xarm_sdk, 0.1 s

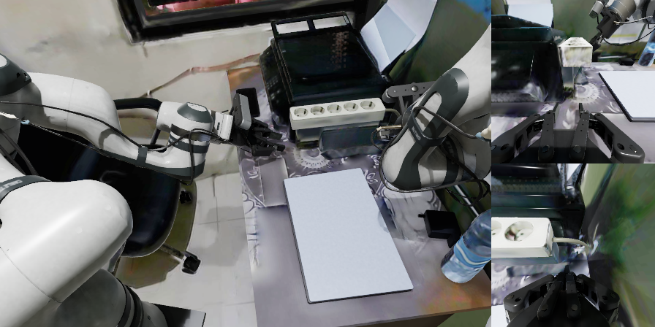R 578 -230 64, 58 9 -81, 20 -98 4, 0. L 567 76 27, 25 -86 -45, -96 -27 -1, 47. Camera -103 -2 704, 64 18 -75, 17 -98 -9
right.set_servo_cartesian([578.4, -230.1, 64.1, 177.4, -36.0, 13.3])
right.set_gripper_position(3)
left.set_servo_cartesian([567.3, 76.0, 27.4, -178.8, -63.1, -75.4])
left.set_gripper_position(449)

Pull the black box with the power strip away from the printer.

right.set_servo_cartesian([599.2, -221.6, 37.0, 180.0, -37.2, 11.8])
right.set_gripper_position(1)
left.set_servo_cartesian([572.0, 73.4, 24.5, -180.2, -62.7, -74.3])
left.set_gripper_position(447)
